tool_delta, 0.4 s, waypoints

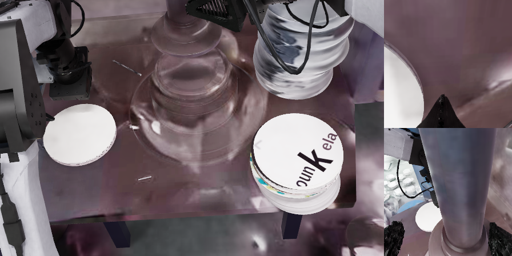R -17 414 542, -92 30 24, 29 12 95, 75. L -269 680 601, -1 98 21, -4 -21 98, 0. Camera 705, -6 80 60, 100 8 0

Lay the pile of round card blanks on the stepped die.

R492448474480519531487 L499477511501499500500
